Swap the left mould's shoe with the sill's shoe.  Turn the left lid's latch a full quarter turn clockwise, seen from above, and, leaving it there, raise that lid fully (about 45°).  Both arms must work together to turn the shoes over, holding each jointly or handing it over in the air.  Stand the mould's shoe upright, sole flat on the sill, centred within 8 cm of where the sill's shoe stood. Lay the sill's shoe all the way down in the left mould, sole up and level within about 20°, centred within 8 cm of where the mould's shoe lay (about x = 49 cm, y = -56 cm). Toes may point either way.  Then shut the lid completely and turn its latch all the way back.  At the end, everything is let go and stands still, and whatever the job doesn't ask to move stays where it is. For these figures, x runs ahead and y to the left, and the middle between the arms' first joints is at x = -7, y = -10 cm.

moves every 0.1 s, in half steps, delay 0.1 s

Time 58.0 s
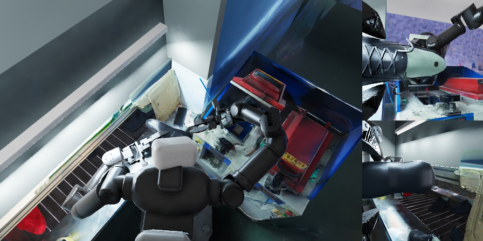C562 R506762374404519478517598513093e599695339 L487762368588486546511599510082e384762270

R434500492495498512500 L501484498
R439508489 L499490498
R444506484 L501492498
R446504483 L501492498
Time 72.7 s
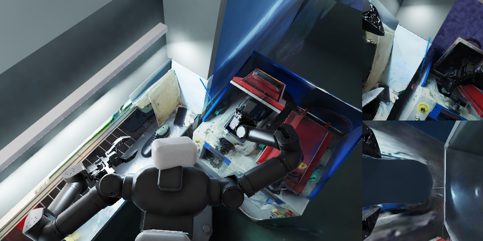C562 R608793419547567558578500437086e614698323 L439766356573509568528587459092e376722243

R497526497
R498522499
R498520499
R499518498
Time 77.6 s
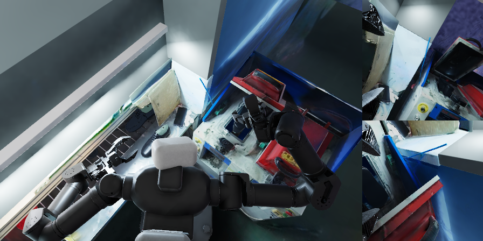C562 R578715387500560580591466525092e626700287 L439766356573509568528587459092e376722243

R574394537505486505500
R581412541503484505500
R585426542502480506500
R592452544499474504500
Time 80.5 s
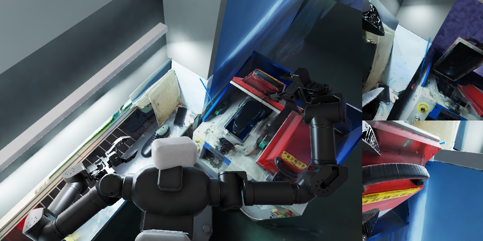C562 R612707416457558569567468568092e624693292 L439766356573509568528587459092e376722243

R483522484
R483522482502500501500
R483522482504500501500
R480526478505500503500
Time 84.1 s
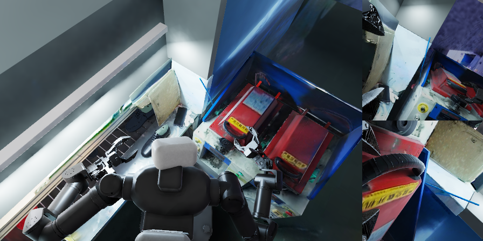C562 R588785388460524589558432545093e588766250 L439766356573509568528587459092e376722243

R501508498
R501508498
R502508499
R502508499
R501508498
R501508498
R502508499
R502508499
R501508498
R501508498
R514492474
R524476450
R525472436499504504460
R516476434496506507460
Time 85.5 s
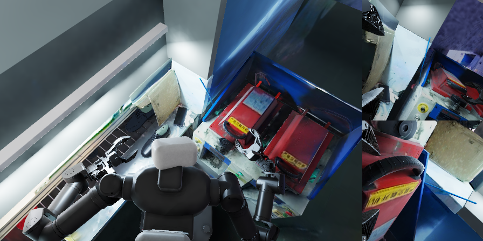C562 R590783384460525588559433545093e588764247 L439766356573509568528587459092e376722243

R497492426488510518460
R484500424482514525460
R466512418478518533460
R457514416476520535460e448426412
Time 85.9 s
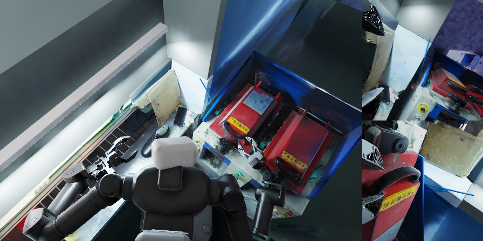C562 R590780370463526589569444545047e580759234 L439766356573509568528587459092e376722243

R453522423474520536466e463414421
R449532433474516536481
R448540458478516535495
R449544478480518534500e500456477
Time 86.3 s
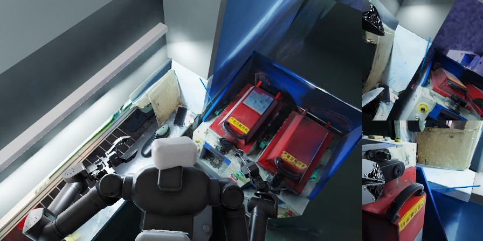C562 R580785354468533589588475541000e570745219 L439766356573509568528587459092e376722243

R452542498485514529500e529464490
R455548503484510525500
R483530513490508517500
R503510520496504509500e541500516
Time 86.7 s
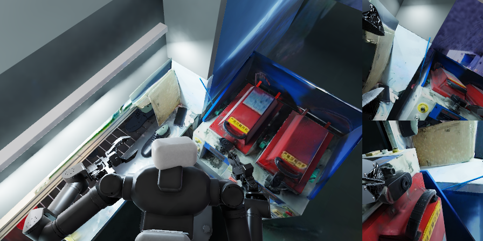C562 R572794354470537588594497533000e572741218 L439766356573509568528587459092e376722243

R521504525e555498519
R526506522
R532502527
R531500533
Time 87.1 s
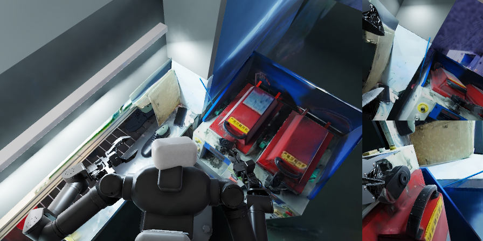C562 R574795358469537588595501533000e579742220 L439766356573509568528587459092e376722243

R526498537
R522496538
R516496539
R513496540
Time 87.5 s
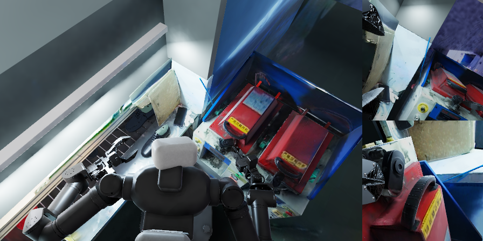C562 R579795364470538587595501532000e584746225 L439766356573509568528587459092e376722243

R501496537
R494496533
R488498524
R486498518
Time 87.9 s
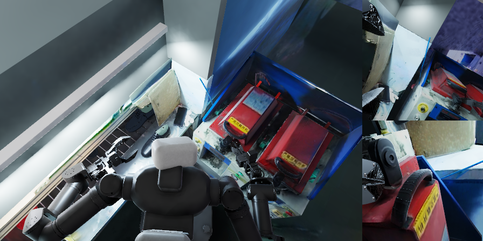C562 R580795371471538588595500532000e587750231 L439766356573509568528587459092e376722243

R488498509
R487494505
R495484487
R503476472
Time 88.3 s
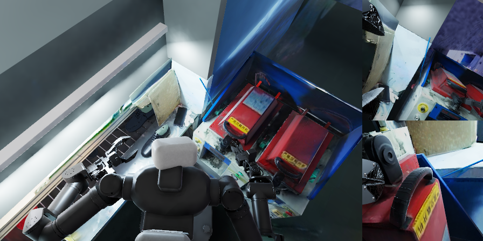C562 R580796373472539588595499531000e588751232 L439766356573509568528587459092e376722243

R514464459502498501540
R523464455500500500540
R525456452500502500540
R522450451499502498540
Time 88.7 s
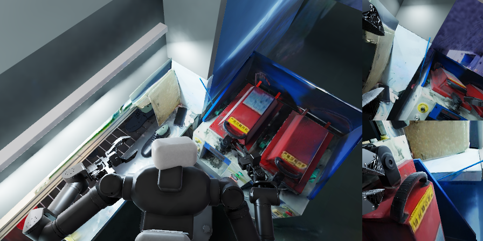C562 R581788365469537588594501533031e585744225 L439766356573509568528587459092e376722243

R522448451499502498540
R522448451499502498540
R517470471499502498530e490458478
R510492489499500498518e504476493
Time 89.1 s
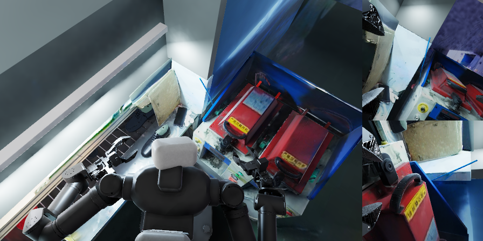C562 R585778356470536588595500532080e580736218 L439766356573509568528587459092e376722243

R503502497498500501508
R506502498
R504502499
hold
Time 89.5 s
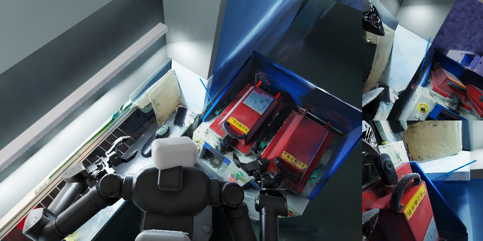C562 R585777356470537588595500532093e581734218 L439766356573509568528587459092e376722243

hold
hold
hold
hold
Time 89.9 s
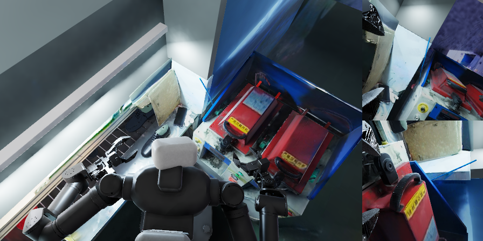C562 R585777356470537588595500532093e581734218 L439766356573509568528587459092e376722243

hold
hold
hold
hold
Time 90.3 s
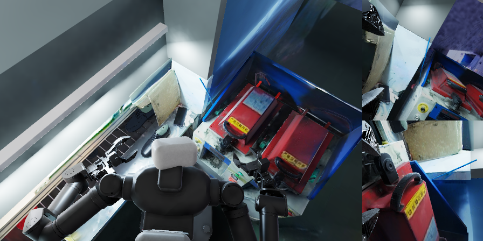C562 R585778356470537588595500532093e581733218 L439766356573509568528587459092e376722243

hold
hold
hold
hold
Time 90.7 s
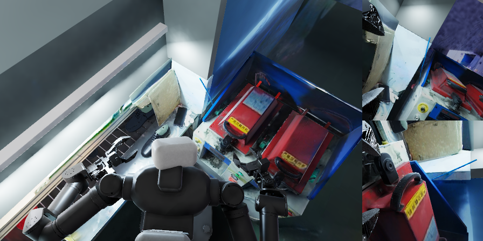C562 R585778356470537588595500532093e581733218 L439766356573509568528587459092e376722243

done
